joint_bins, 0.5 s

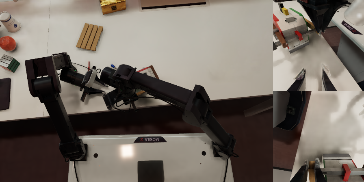R joints 62 132 119 -77 3 -52, 224 85 67, 2 -3 -100, 92 39 0, 9. L joints 9 127 74 -87 59 147, 271 197 53, -27 -91 -31, -96 29 0, 27. Camera -36 55 902, 33 0 -95, -3 -100 -1

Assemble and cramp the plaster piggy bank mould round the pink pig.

124 134 138 127 127 124 0 128 128 128 128 128 128 80
